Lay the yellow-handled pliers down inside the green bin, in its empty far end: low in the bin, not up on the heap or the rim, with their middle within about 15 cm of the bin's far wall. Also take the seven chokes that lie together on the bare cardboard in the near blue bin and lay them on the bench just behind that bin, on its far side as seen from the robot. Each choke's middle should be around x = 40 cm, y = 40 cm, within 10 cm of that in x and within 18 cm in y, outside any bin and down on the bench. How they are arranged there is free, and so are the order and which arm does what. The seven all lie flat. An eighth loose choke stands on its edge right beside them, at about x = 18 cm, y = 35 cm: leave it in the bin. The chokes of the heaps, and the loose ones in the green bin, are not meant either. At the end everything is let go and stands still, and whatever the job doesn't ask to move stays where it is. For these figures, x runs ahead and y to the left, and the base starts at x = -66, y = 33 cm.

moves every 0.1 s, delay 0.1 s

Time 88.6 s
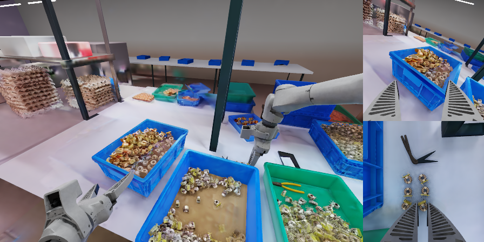C530 R588642384493600503538500593022e611526306 L442606336500538593594469512119e457561173 E500530

R501507500
R506508496499501499514
R506505497500501499511
R505502499500500499509
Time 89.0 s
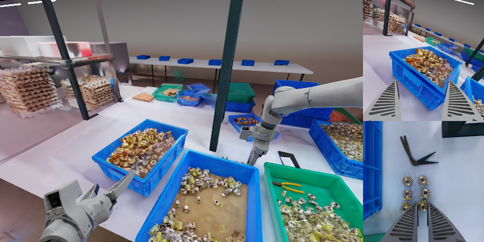C530 R587643384492600503538500592027e611528306 L442606336500538593594469512119e457561173 E500530

R505502499
R504502500
R503502500
R502502499
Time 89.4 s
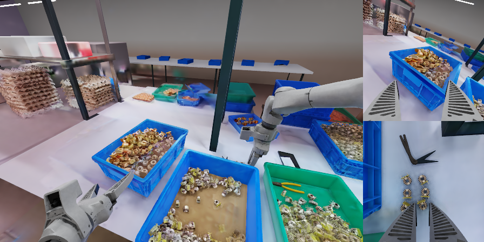C530 R588643384492600503539500592031e611528306 L442606336500538593594469512119e457561173 E500530

R502501499
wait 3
R501481498
R500462496500502500500
R490447492501507500500
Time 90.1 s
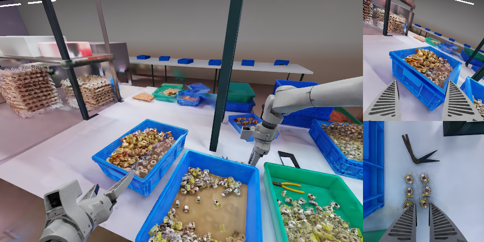C530 R588640382493600503538500592031e612526305 L442606336500538593594469512119e457561173 E500530

R481444485501511500500
R473445480501512500500
R470449476501512500500e504484494
R471467475500510500500e502494497
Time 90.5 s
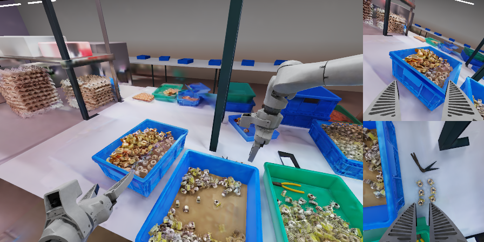C530 R580620376494600504551499586031e615517303 L442606336500538593594469512119e457561173 E500530

R475485472499509500500
R475493472499508500500
R485498478499505500500
R485503478498505500500
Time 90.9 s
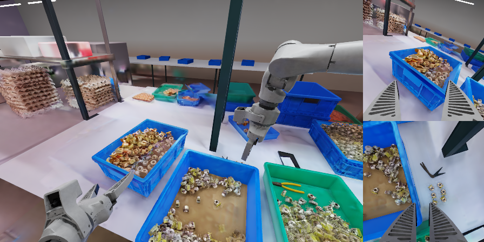C530 R569612367494600506561499579031e615516303 L442606336500538593594469512119e457561173 E500530

R477502476499507500500e498488501
R482497484501505499500
R480498486502505500500
R475504480501506501500
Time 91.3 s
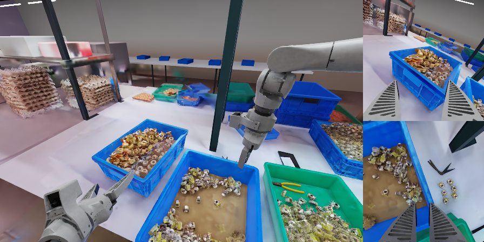C530 R562614357495600505568500574031e614514303 L442606336500538593594469512119e457561173 E500530

R473505479501507500500e496477499
R472507480501507500500e494476500
R471504487503506501500
R475508484501506501500
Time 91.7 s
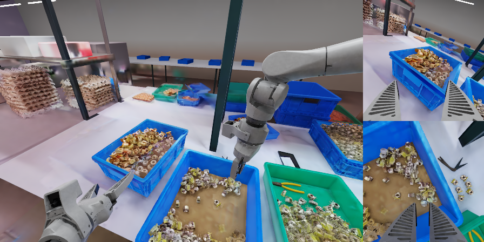C530 R552618348496600505575500566031e613508303 L442606336500538593594469512119e457561173 E500530

R477513482500506500500
R477516482501507500500
R478516481500506501500
R486510487499504501500
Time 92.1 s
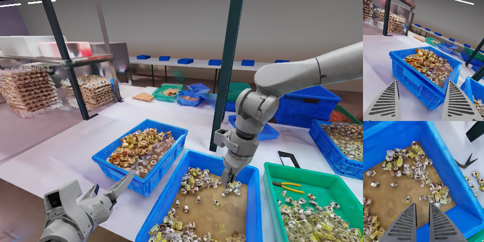C530 R544623341496600507580499560031e612507304 L442606336500538593594469512119e457561173 E500530

R490510490499503500500
R490512490500503500500
R490512489500503500500
R491509490499503500500e494495505
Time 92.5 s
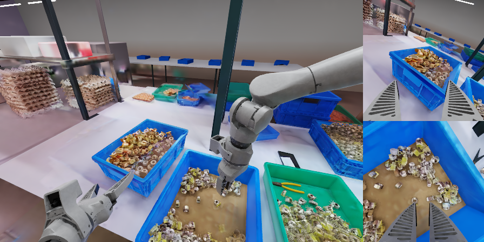C530 R539628338497600507583499556031e610509306 L442606336500538593594469512119e457561173 E500530

R493507492499503500500e493493504
R493503497
R494503497
R495503496500502501500
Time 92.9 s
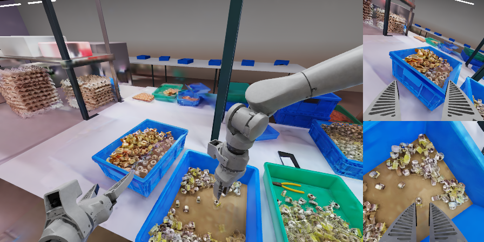C530 R537630336497600507584499554031e608508307 L442606336500538593594469512119e457561173 E500530

R496504495
R497504495e494492503
R497504495499502500500e492490504
R495499500
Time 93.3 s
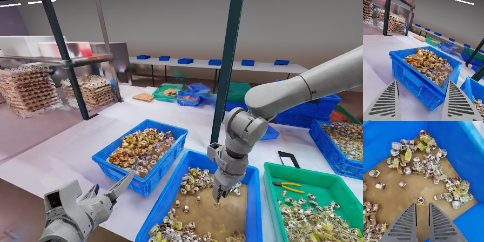C530 R536632334497600507585499553031e608507308 L442606336500538593594469512119e457561173 E500530

R497499500
hold
hold
hold
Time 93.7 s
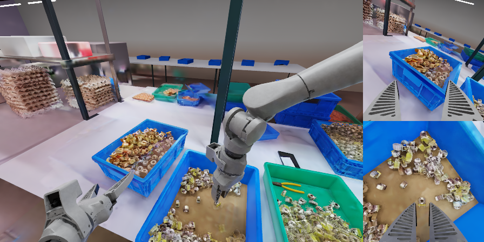C530 R536632334497600507585499552031e607506308 L442606336500538593594469512119e457561173 E500530

hold
hold
R499512501
R498524501
R499525499
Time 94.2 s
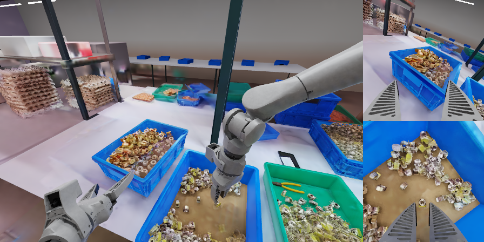C530 R535635334496600507586500551031e606507309 L442606336500538593594469512119e457561173 E500530

R500519498
R500510499500500500484
R500504500500500500484
R501501500500499500485
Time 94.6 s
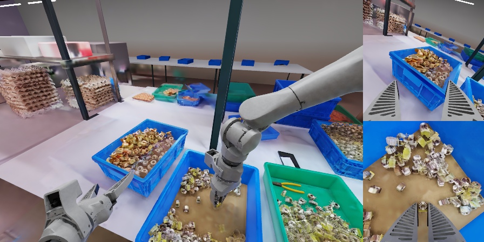C530 R535640334496600507586500551021e605511310 L442606336500538593594469512119e457561173 E500530

R501501500500499499488
R503482499500499499489e501485496
R505462499500499500489
R515455509501492500490
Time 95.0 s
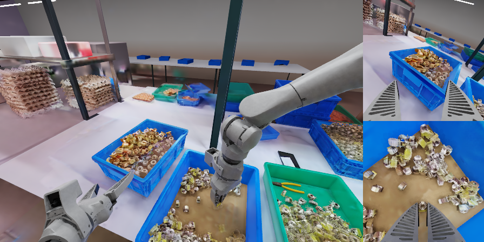C530 R535636334496600506586500551019e606508310 L442606336500538593594469512119e457561173 E500530

R524457518501485500490
R531461527501481500490
R535464529501480499490
R538467527500481499490
